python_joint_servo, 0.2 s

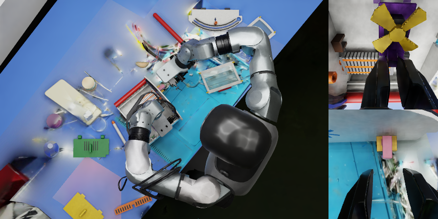R joints -67 -65 61 -7 44 39 39, 286 -114 69, 15 47 -87, 95 -32 -1, 32. L joints -99 34 -96 11 28 -33 -57, 289 19 59, 20 -3 -98, 29 96 2, 9. Camera 130 154 1206, 10 -15 -98, -84 -55 0
right.servo_j([-1.163, -1.142, 1.066, -0.128, 0.771, 0.672, 0.685])
right.gripper.move(0.032)
left.servo_j([-1.729, 0.601, -1.677, 0.198, 0.487, -0.579, -0.999])
left.gripper.move(0.009)

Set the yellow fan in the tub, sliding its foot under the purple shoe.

left.servo_j([-1.734, 0.598, -1.672, 0.206, 0.484, -0.576, -0.999])
left.gripper.move(0.000)
